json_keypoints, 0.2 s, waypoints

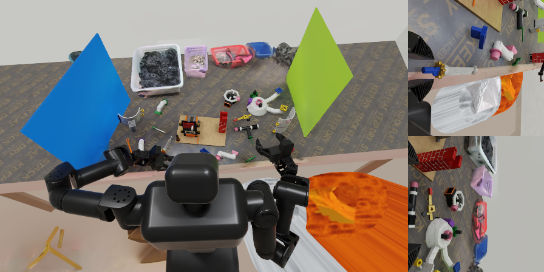R 368 -336 217, 93 25 -26, 26 -97 1, 94. L 303 103 33, 0 -84 -54, -100 -1 1, 27. Camera -167 -34 1178, 49 0 -87, -3 -100 -1
{"right": {"points": [256.0, -366.4, 248.0, 353.0, -281.2, 216.4, 382.8, -391.7, 217.2]}, "left": {"points": [302.5, 204.0, 98.2, 278.9, 103.0, 33.3, 326.3, 103.3, 32.9]}}

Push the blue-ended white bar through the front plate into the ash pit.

{"left": {"points": [301.7, 197.9, 94.4, 277.1, 97.2, 29.3, 325.5, 97.3, 28.8]}}
